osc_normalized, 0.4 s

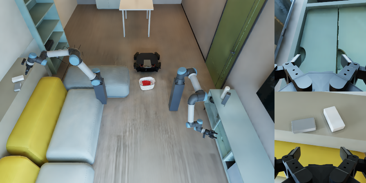R 225 -1381 871, 8 -58 -81, -99 -14 0, 85. L 740 1027 191, 56 81 19, 11 16 -98, 85. Camera 1858 -15 2311, -67 0 -74, 0 100 0

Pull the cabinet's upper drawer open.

[-0.003, -0.005, -0.004, 0.000, 0.000, 0.000, -1.00, -0.002, -0.001, 0.003, 0.000, 0.000, 0.000, -1.00]
